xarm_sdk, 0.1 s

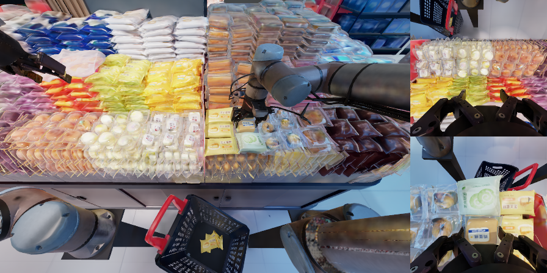R 391 -179 336, 0 0 -100, -3 100 0, 82. L 374 479 569, 46 1 -89, 0 100 1, 88. Camera -44 1 813, 62 1 -79, 1 -100 0
right.set_servo_cartesian([390.8, -178.7, 335.9, -179.8, -0.1, -178.2])
right.set_gripper_position(799)
left.set_servo_cartesian([374.0, 479.3, 569.5, 179.5, 27.3, 179.9])
left.set_gripper_position(850)

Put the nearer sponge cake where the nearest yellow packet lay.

right.set_servo_cartesian([390.9, -178.6, 346.5, -179.8, -0.3, -178.0])
right.set_gripper_position(788)
